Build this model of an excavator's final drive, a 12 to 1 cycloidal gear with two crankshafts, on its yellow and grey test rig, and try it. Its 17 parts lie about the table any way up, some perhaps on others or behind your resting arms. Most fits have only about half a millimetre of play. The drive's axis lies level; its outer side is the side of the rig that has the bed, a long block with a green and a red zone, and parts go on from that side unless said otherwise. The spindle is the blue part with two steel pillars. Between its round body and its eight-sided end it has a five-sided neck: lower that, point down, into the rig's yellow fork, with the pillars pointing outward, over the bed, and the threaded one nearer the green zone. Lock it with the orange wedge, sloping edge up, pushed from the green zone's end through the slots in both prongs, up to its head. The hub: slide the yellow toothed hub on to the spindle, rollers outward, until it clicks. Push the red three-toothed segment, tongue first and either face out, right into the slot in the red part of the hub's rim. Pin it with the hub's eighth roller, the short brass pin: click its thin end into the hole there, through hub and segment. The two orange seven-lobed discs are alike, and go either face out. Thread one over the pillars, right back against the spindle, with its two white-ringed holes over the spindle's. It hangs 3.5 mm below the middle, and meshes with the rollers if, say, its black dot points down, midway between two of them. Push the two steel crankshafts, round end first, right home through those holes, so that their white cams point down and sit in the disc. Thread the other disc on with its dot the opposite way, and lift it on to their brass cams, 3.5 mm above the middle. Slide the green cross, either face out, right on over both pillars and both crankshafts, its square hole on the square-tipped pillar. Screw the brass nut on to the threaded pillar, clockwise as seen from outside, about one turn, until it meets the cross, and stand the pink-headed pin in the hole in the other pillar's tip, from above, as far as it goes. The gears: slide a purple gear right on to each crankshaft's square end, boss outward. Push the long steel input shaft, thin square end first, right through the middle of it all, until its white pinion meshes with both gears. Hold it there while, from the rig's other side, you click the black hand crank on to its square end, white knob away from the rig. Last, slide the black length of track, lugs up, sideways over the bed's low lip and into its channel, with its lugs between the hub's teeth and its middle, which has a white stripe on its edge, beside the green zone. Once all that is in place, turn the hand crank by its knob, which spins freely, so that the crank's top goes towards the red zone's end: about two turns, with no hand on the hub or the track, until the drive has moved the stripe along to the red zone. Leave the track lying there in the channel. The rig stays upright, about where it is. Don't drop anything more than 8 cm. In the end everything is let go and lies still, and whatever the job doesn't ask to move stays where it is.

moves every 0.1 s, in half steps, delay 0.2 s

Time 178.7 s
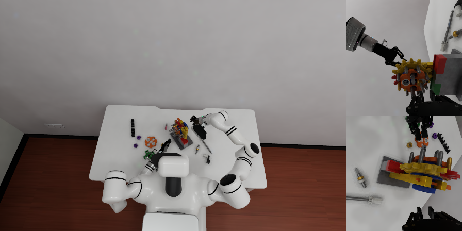C560 R525799404466586538433449554019e585737330 L487809380557500582501600500020e421767285

R534548460502486490500
R529552460504486491500
R526556458504486491500
R518536473502492495500
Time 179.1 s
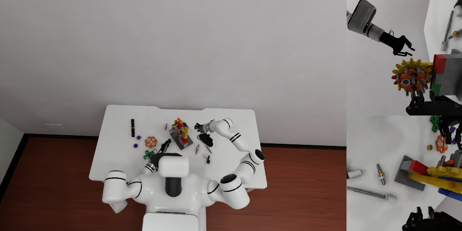C560 R531808396467587536425453546019e589740324 L487809380557500582501600500020e421767285

R511534474500492496500
R510546468503486492500
R514558457501486493500
R508540471502492495500
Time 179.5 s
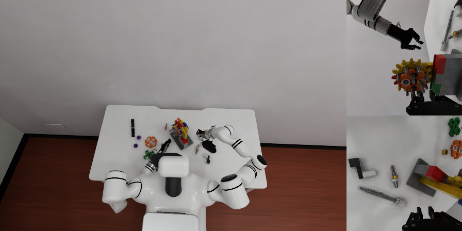C560 R535819389469589535417457537019e592743317 L487809380557500582501600500020e421767285

R507532478502494495500
R503530480503492496500
R507530478501492497500
R507524483501494497500
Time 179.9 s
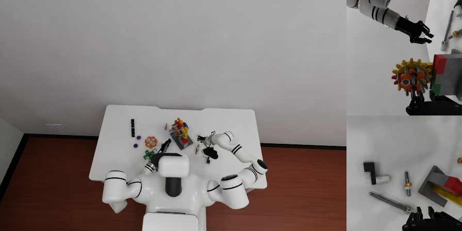C560 R537826383470589534414460531019e593746313 L487809380557500582501600500020e421767285

R506518486
R503516489501496497500
R502514490
R503512492
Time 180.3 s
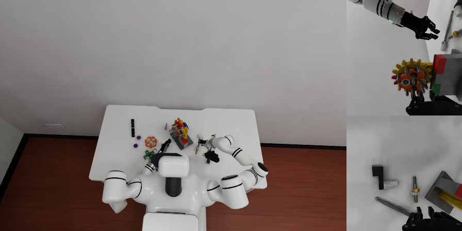C560 R538830380471590533412461527019e593747310 L487809380557500582501600500020e421767285

R504512491499496498500
R503512492
R502508495e495510491
R501504497e494510492
